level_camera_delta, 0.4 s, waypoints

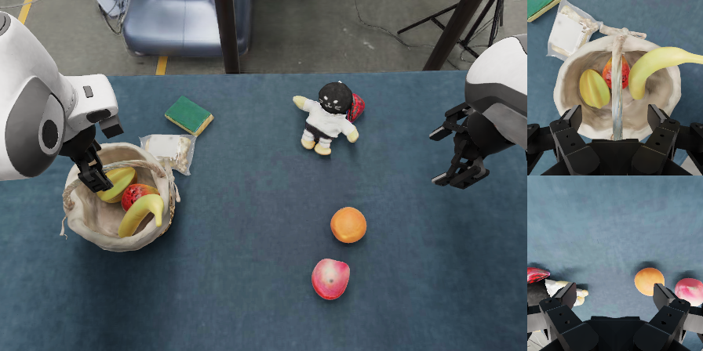R 310 654 325, -34 94 4, -13 0 -99, 85. L -303 631 303, 0 100 -1, 41 0 -91, 75. Camera 857, -1 91 41, 100 1 0

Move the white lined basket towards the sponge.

L501512496501500500496
